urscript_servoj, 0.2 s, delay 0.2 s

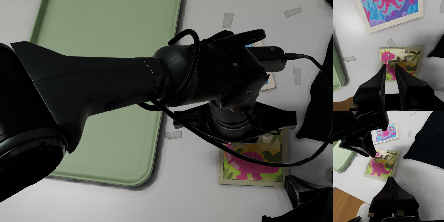R joints 86 119 -11 47 -58 36, 155 -80 26, 65 43 -62, 29 -90 -33, 0. L joints -53 120 -72 1 45 -54, 225 3 36, 1 -2 -100, 0 -100 2, 19. Camera 1 0 709, 36 15 -92, 6 -99 -14
servoj([1.5033, 2.0778, -0.1857, 0.8257, -1.0197, 0.6294]) # right
rq_move(255) # right
servoj([-0.9228, 2.0905, -1.2559, 0.0143, 0.7892, -0.9430]) # left
rq_move(206) # left

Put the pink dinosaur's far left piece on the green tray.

servoj([1.5019, 2.1083, -0.1998, 0.8029, -1.0434, 0.6594]) # right
servoj([-0.9184, 2.0909, -1.2254, 0.0170, 0.7644, -0.9460]) # left
rq_move(208) # left
